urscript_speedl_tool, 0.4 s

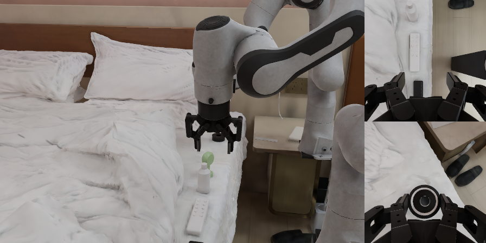R 158 591 1577, 27 91 31, 75 0 -66, 49. L 80 398 896, 5 96 26, 98 0 -20, 68. Camera 734, 0 34 94, 100 0 0

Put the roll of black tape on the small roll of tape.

speedl(in_tool([-0.012, 0.001, 0.025, 0.00, 0.00, 0.00]), a=5) # right
rq_move(227) # right
speedl(in_tool([0.000, 0.000, 0.000, 0.00, 0.00, 0.00]), a=5) # left
rq_move(51) # left
